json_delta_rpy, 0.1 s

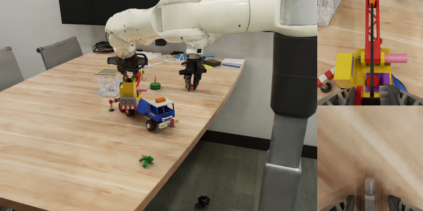R 427 -404 13, 3 4 -100, 68 73 5, 25. L 572 -15 175, 19 -61 -77, -96 -29 -1, 28. Camera 47 1043 529, 33 -86 -38, -93 -36 -1

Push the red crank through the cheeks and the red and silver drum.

{"right": {"grip": 0.00}, "left": {"grip": 0.18}}
